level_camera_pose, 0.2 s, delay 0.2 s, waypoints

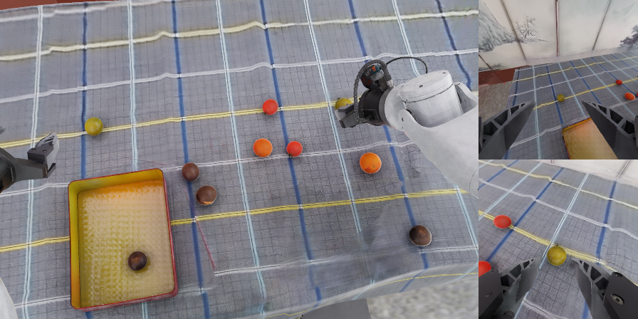R 232 857 491, -29 82 50, 87 0 50, 50. L -332 663 331, 11 59 80, 99 1 -14, 79. Camera 901, 0 92 40, 100 0 0
R558714373471582550587500550050 L417666333511559580599501486079

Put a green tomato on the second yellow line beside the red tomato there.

R555721377471582550586500550041
